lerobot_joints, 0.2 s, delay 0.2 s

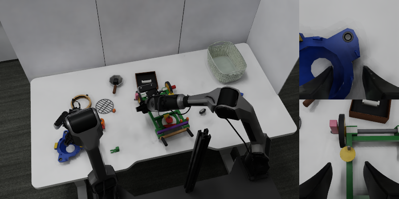R joints 59 122 -86 -43 42 77, 340 68 91, 57 11 -81, 18 -98 -1, 46. L joints 18 98 -40 22 24 -53, 276 408 29, 16 21 -96, 75 -66 -1, 42. Camera -433 230 1231, 57 -12 -81, -21 -98 0
{"right_j1.pos": 59.5, "right_j2.pos": 121.8, "right_j3.pos": -86.2, "right_j4.pos": -43.0, "right_j5.pos": 41.5, "right_j6.pos": 76.7, "right_grip.pos": 46, "left_j1.pos": 17.7, "left_j2.pos": 97.7, "left_j3.pos": -39.5, "left_j4.pos": 21.6, "left_j5.pos": 24.1, "left_j6.pos": -53.0, "left_grip.pos": 42}

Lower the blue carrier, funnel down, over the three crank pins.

{"right_j1.pos": 59.5, "right_j2.pos": 121.8, "right_j3.pos": -86.2, "right_j4.pos": -43.0, "right_j5.pos": 41.5, "right_j6.pos": 76.7, "right_grip.pos": 47, "left_j1.pos": 17.9, "left_j2.pos": 97.8, "left_j3.pos": -39.6, "left_j4.pos": 21.5, "left_j5.pos": 24.1, "left_j6.pos": -52.7, "left_grip.pos": 34}
